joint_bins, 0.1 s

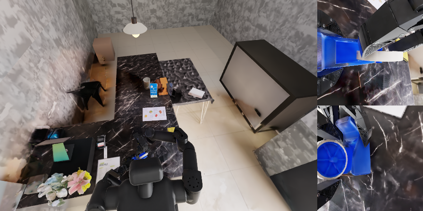R joints -79 -12 97 -78 -152 51 -65, 348 56 166, -10 6 -99, 50 -86 -10, 85. L joints 26 28 -12 -121 -24 17 -34, 344 113 97, 56 -53 -64, -82 -45 -35, 69. Camera -84 -60 1397, 63 -4 -78, -8 -100 -1

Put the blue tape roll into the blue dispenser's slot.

130 133 129 136 134 130 134 108 128 128 128 128 128 128 128 69
